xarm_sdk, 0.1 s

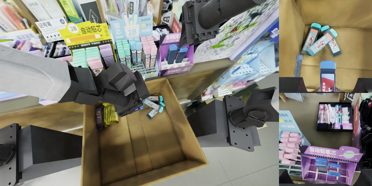R 256 -238 284, 64 15 -75, 18 -98 -4, 42. L 113 -3 97, 5 -52 -85, -99 -17 4, 27. Camera -42 -28 519, 48 -7 -88, -14 -99 0
right.set_servo_cartesian([255.6, -237.9, 284.2, -177.1, -40.9, 8.4])
right.set_gripper_position(479)
left.set_servo_cartesian([113.0, -3.0, 96.9, 177.1, -31.4, -78.9])
left.set_gripper_position(313)

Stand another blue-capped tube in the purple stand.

right.set_servo_cartesian([220.5, -221.1, 297.0, -174.0, -44.9, 18.8])
right.set_gripper_position(570)
left.set_servo_cartesian([116.5, -8.3, 149.6, 175.7, -44.0, -83.6])
left.set_gripper_position(198)
